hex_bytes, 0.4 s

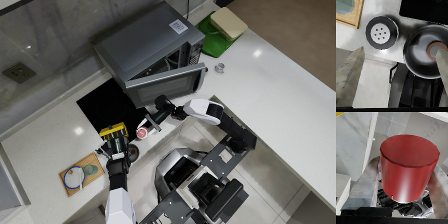R -127 813 188, -74 18 -65, 68 24 -70, 56. L -245 802 59, -41 90 17, 64 14 76, 85. Camera 926, 0 94 34, 100 0 0

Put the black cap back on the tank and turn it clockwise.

800800800800800800D7478C6CE96A7926C766E253
